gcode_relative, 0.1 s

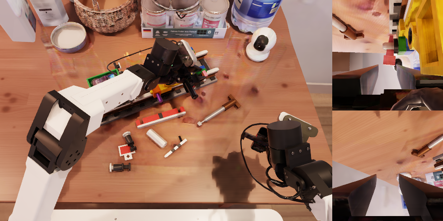R 254 -290 132, 63 -20 -75, 39 92 9, 33. L 467 -119 104, 37 -78 -50, 91 41 4, 28. Camera 3 -4 784, 45 -2 -90, 2 -100 3

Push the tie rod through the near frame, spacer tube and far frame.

T1 G91 G1 X9.9 Y10.9 Z-7.0 A0.1 B1.7 C-2.6 S33.8
T2 G91 G1 X-2.8 Y4.6 Z3.8 A0.1 B0.1 C-0.1 S27.5
